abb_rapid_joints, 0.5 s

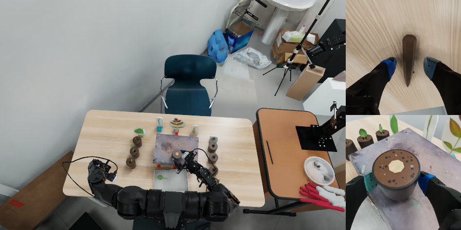R joints 13 29 -47 71 22 16 14, 324 -19 132, 62 73 -29, 76 -65 1, 58. L joints -35 -51 71 28 55 -25 -39, 211 418 16, 1 4 -100, -92 38 0, 42. Camera -124 15 1309, 52 0 -85, 4 -100 2
T_ROB_R: MoveAbsJ [13.1,28.6,-47.1,71.2,22.4,15.8,13.8], vmax, fine, tool0;
T_ROB_R: g_MoveTo 57.9;
T_ROB_L: MoveAbsJ [-34.7,-51.4,71.0,27.8,55.0,-24.9,-39.2], vmax, fine, tool0;
T_ROB_L: g_MoveTo 42.2;

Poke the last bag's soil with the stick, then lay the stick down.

T_ROB_R: MoveAbsJ [12.9,28.8,-47.2,72.0,22.6,15.6,12.2], vmax, fine, tool0;
T_ROB_R: g_MoveTo 43.5;
T_ROB_L: MoveAbsJ [-35.1,-50.0,71.3,25.0,55.2,-23.5,-39.9], vmax, fine, tool0;
T_ROB_L: g_MoveTo 0.0;
